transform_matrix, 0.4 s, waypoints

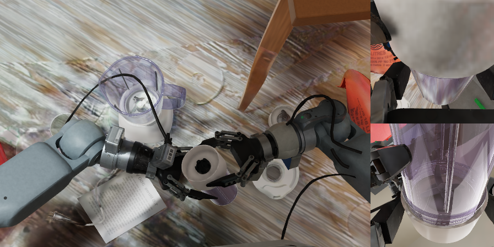R 227 -8 407, -22 95 20, -83 -29 48, 86. L 200 -43 348, -37 -93 -5, -90 34 28, 70. Camera 140 31 1333, 19 -2 -98, -10 -99 0
right matrix: -0.512 -0.829 -0.224 0.227 0.058 -0.293 0.954 -0.008 -0.857 0.476 0.198 0.407; gripper: 0.086
left matrix: 0.239 -0.899 -0.367 0.200 -0.145 0.340 -0.929 -0.043 0.960 0.276 -0.049 0.348; gripper: 0.070

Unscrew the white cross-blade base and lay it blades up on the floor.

right matrix: -0.512 -0.830 -0.220 0.236 0.062 -0.291 0.955 0.000 -0.857 0.475 0.201 0.426; gripper: 0.046
left matrix: 0.240 -0.900 -0.364 0.195 -0.146 0.337 -0.930 -0.048 0.960 0.277 -0.051 0.333; gripper: 0.029
